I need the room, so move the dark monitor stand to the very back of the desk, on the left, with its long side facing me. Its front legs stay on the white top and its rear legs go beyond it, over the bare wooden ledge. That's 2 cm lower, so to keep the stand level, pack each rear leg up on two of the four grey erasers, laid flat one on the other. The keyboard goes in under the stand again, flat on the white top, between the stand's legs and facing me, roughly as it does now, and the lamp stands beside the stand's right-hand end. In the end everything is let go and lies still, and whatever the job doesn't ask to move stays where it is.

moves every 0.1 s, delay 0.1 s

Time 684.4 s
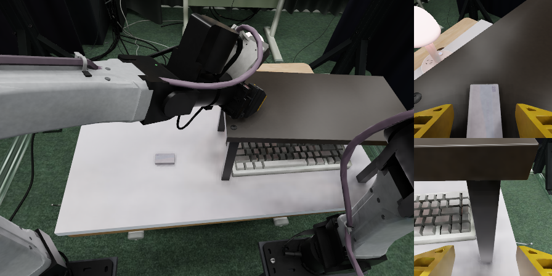C552 R607610319500541591600500501050 L526586348564549559568500427050

L502510503
L502511504
L501510503
L501507503
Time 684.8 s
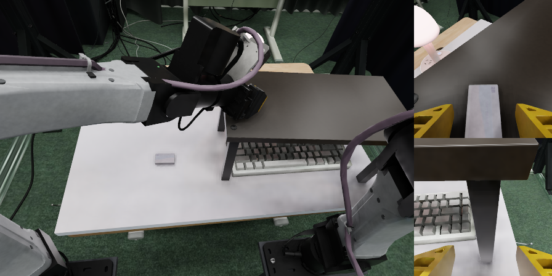C552 R607610319500541591600500501050 L527587348564549559568500427050

L500503502
hold
hold
hold
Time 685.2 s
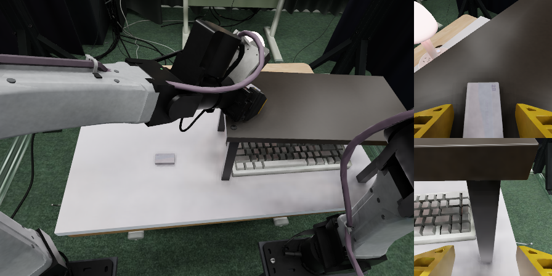C552 R607610319500541591600500501050 L527589349563550559568500427050

L500499500500500500460
L500499500500500500460
L500499501500500500471
L500499500500500500473
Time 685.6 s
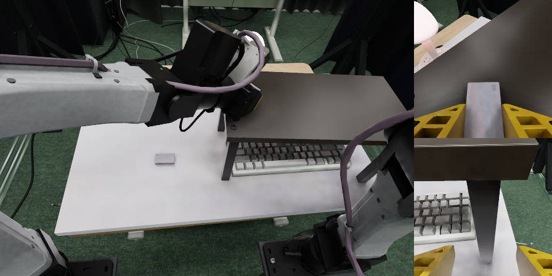C552 R607610319500541591600500501050 L527589349563550559568500427027

L500499500500500500473
L500499500500500500473
L500488500
L500477500
L493471520498497497490
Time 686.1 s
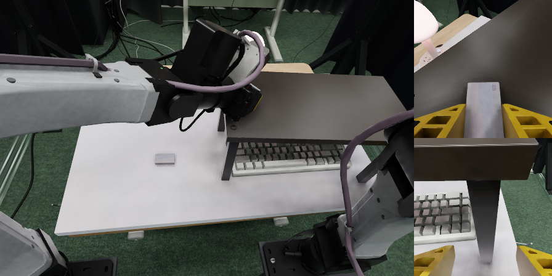C552 R607610319500541591600500501050 L526589349563551559568500427027

L487467540497493494490
L480474563496488491490
L475489575493485490490
L475505576490485490490
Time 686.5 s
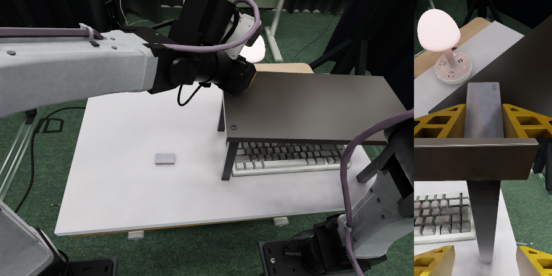C552 R607610319500541591600500501050 L522583362558552562575495434027

L477512575489485489490
L481517572489485489490
L482521571490484490490
L485529568493485494490
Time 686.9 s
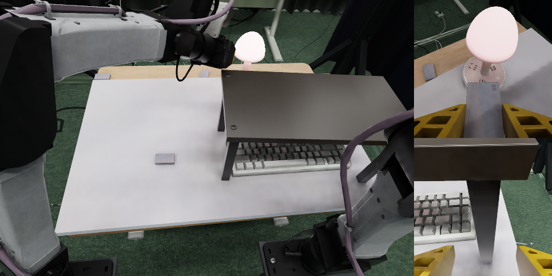C552 R607610319500541591600500501050 L515591387550556566585482451027

L485535566496486498490
L485542563500487504490
L484546562503487509490
L482549561505486513490
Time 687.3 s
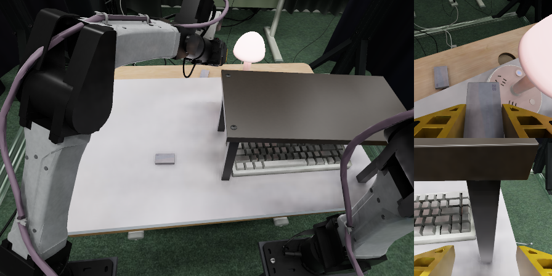C552 R607610319500541591600500501050 L513608407541561568591479464027

L480551561507485515490
L479547555508485514490
L478544549508486513490
L479531535506489510490
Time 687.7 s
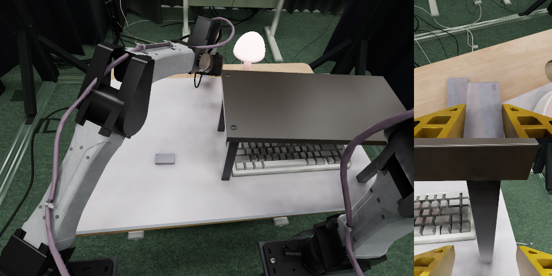C552 R607610319500541591600500501050 L512629424525562574596492475027

L481518524506492507490
L484508516505494504490
L487504513505496502490
L488505510503497502490
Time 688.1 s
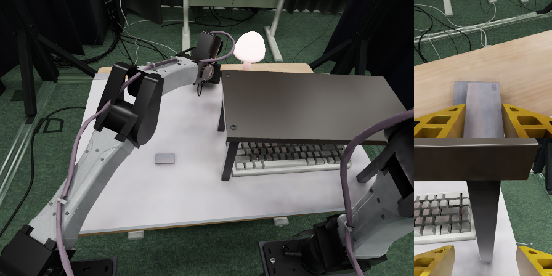C552 R607610319500541591600500501050 L510638429517561578598498481027

L488503508502498502490
L488503507501498502490
L488503507501498502490
L488503507501498502490
L488503508502498502490
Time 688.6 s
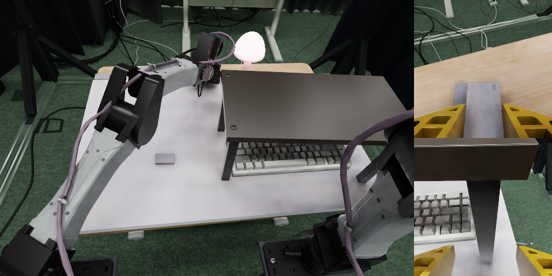C552 R607610319500541591600500501050 L510639429516560578598498481028

L488502507501498502490
L490502505
L495499502
hold
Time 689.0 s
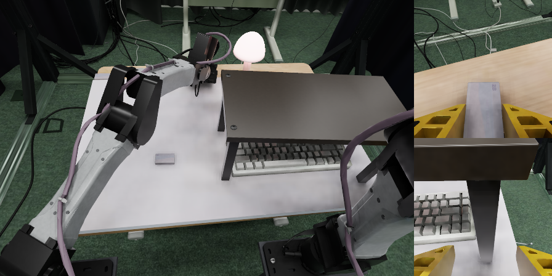C552 R607610319500541591600500501050 L506639431514559579598500483028

L503499499
L503499499
L503499499
L503499499
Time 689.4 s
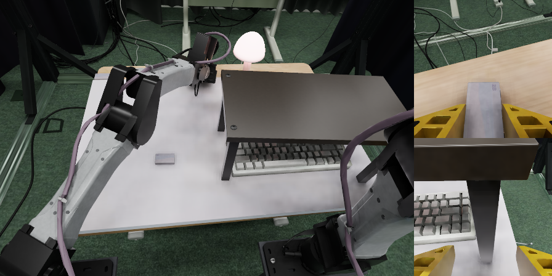C552 R607610319500541591600500501050 L506639431513560579599500483028

L503499499
L503499499
L502499499
L502499499
hold
L501499500500500500514
L500499500500500500513
L500499500500500500510
hold
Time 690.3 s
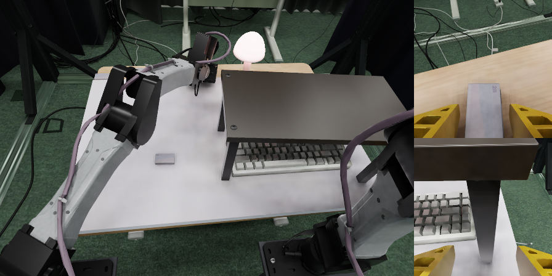C552 R607610319500541591600500501050 L506639431513560579599500483040

hold
hold
L499490495
L498480491
L493473477497498499500
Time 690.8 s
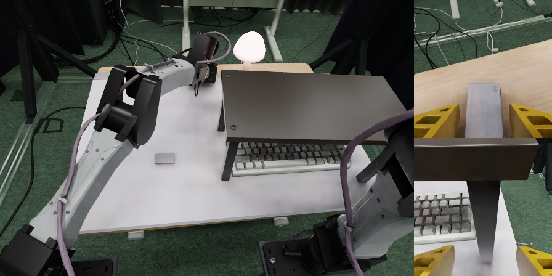C552 R607610319500541591600500501050 L506639431513560579599500483039

L490467465495495497500
L486465448492492496532
L485464437491490495532
L485464428491489495515
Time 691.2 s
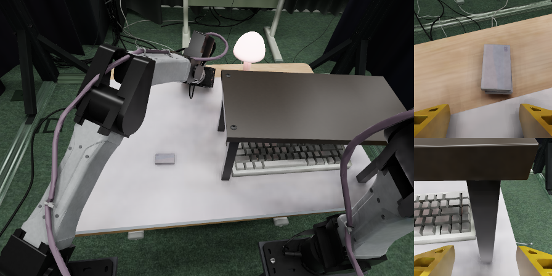C552 R607610319500541591600500501050 L500637418509569572599501487063

L484465425491488495500
L482470423492489496500
L481475423493489497500
L481479422494490497500
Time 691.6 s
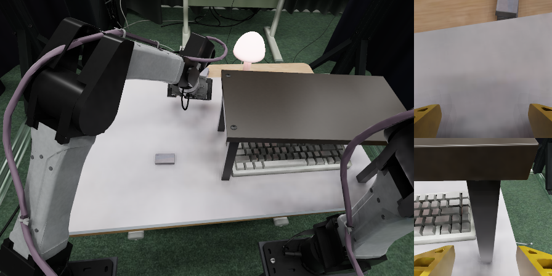C552 R607610319500541591600500501050 L494631392503578562600499496071

L481480422495491498500
L481481421495492498500
L481482422496492498500
L481483422497494498500
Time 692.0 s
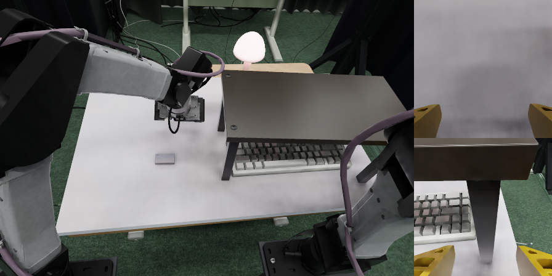C552 R607610319500541591600500501050 L488627365498584554600501502071

L480486422498495498500
L481488428499496498500
L482490435500497498500
L488493460501496498500
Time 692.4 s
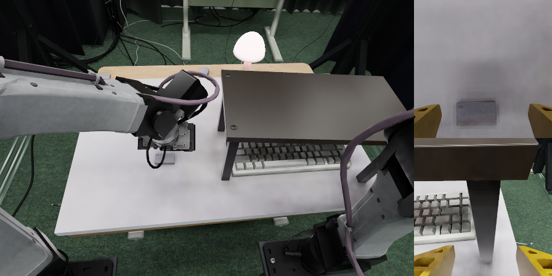C552 R607610319500541591600500501050 L482624339497587549600502503071

L492496481502496498500
L494499494502496499500
L494500494
L495499495
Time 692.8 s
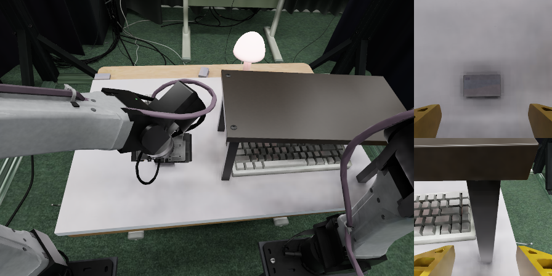C552 R607610319500541591600500501050 L481622333497587549600501505071

L495499495
L496499496
L497498498
hold
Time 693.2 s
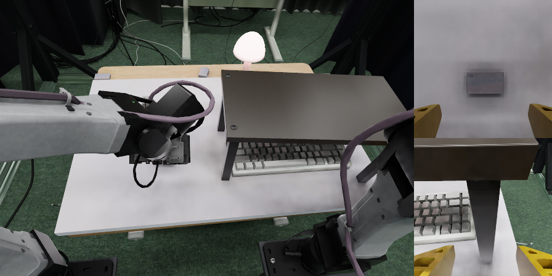C552 R607610319500541591600500501050 L480622332496587550600501506071

hold
hold
hold
L500508502
L501515505
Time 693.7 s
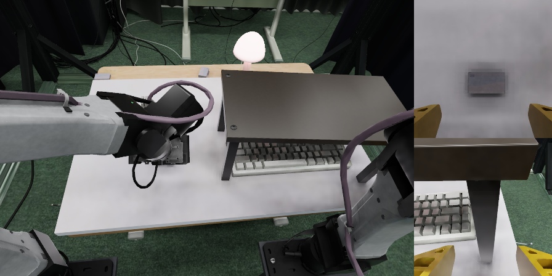C552 R607610319500541591600500501050 L480622332496587550600500506071

L501529510
L499543513498501502500
L495545510496502503500
L493539507496502504500
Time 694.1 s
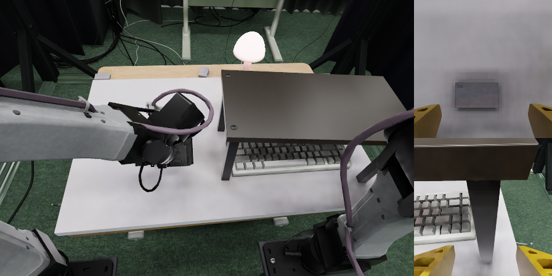C552 R607610319500541591600500501050 L481630335499585553600498506071

L496524504496502502500
L498515502496502502500
L498510501497501501500
L499508501497501500500
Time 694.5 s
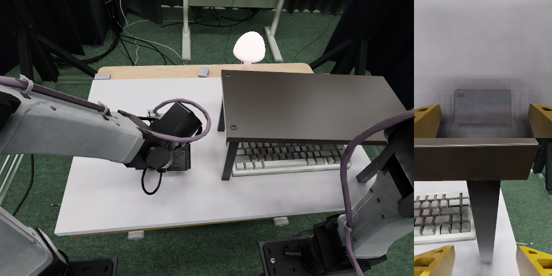C552 R607610319500541591600500501050 L480635337497585552600500506071

L499508501497501500500
L499508501497501500500
L500507501
L501504500
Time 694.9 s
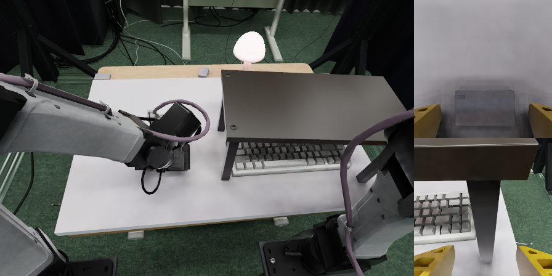C552 R607610319500541591600500501050 L480637337496586551600501506071

hold
hold
hold
hold
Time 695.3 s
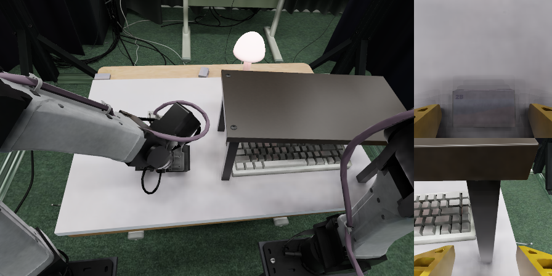C552 R607610319500541591600500501050 L480637336497587550600501505071

L500500501500500500460
L500499501500500500460
L500499501500500500460
L500499500500500501460
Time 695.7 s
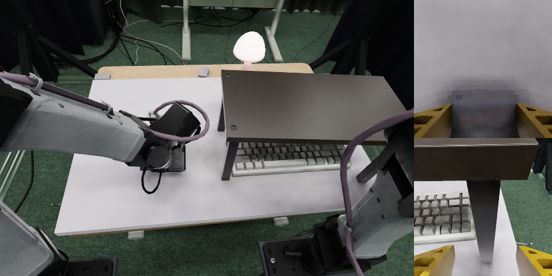C552 R607610319500541591600500501050 L480637337498587550600500505049

L500499500500500500460
L500499500500500500460
L500488500
L500477500
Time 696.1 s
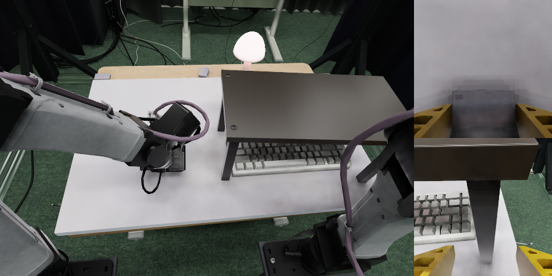C552 R607610319500541591600500501050 L480638337497587549600500505049

L489469519500496499490
L479464540501493496490
L470468561502492494490
L464477566500494495490
